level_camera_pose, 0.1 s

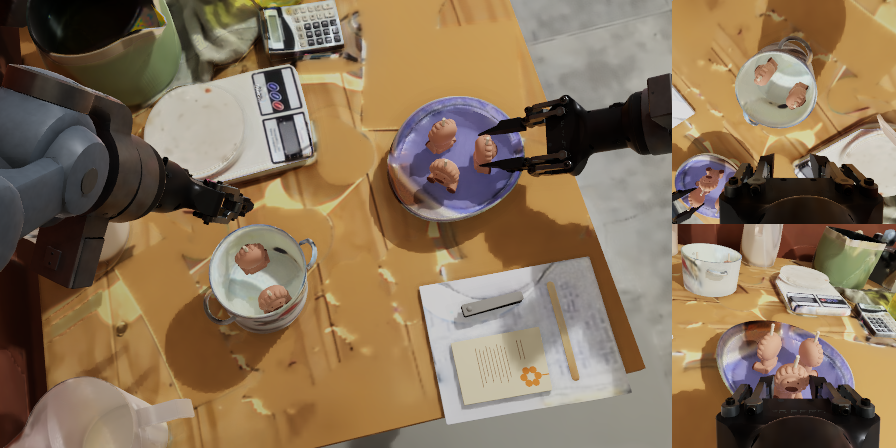R 117 812 387, -85 51 11, 1 -19 98, 37. L -176 691 281, 26 93 26, -90 13 43, 40. Camera 855, -9 94 34, 100 9 0
R529703347415551511501481598037 L456673320526593526410513543040

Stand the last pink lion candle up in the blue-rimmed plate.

R530704347415551511501481598013 L456673320526593526411513543041
